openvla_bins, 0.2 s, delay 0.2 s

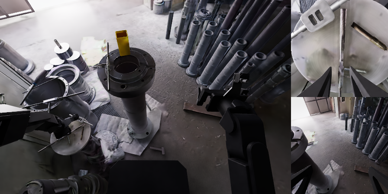R 245 -33 464, -1 -62 79, 100 3 3, 99. L -451 198 749, -4 46 89, 62 71 -34, 32. Base. Camera 784, 0 -50 -86

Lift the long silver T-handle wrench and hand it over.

128 128 128 128 128 128 253 129 128 128 128 128 128 86 128 128 128
